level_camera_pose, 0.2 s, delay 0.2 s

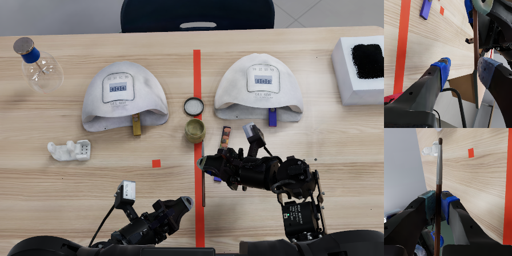R 0 741 252, -85 43 29, 41 90 -13, 4. L -31 729 166, 69 43 58, 45 -89 13, 31. Camera 867, -2 91 41, 100 3 0
R500685313415543529541590487004 L492682292569543558545411513031

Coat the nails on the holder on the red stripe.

R497686312415543529541590486000 L492681291570540559541410513032
